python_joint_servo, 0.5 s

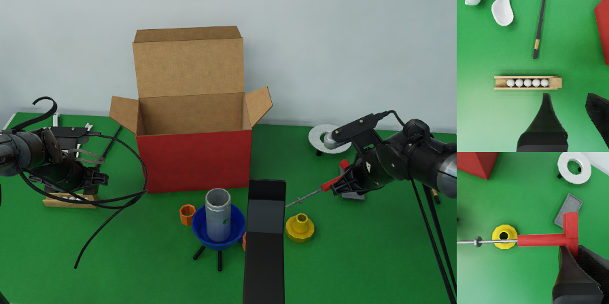R joints 22 82 -54 -16 37 4, 335 -206 164, 52 3 -85, 41 -88 22, 14. L joints 9 91 -49 -11 26 17, 353 335 93, 44 -1 -90, -2 -100 0, 46. Camera -196 11 752, 71 3 -70, 5 -100 0
right.servo_j([0.392, 1.426, -0.939, -0.278, 0.644, 0.075])
right.gripper.move(0.014)
left.servo_j([0.162, 1.589, -0.852, -0.190, 0.451, 0.291])
left.gripper.move(0.046)

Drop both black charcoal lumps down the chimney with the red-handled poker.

right.servo_j([0.105, 1.483, -0.830, -0.020, 0.537, -0.187])
right.gripper.move(0.000)
left.gripper.move(0.045)
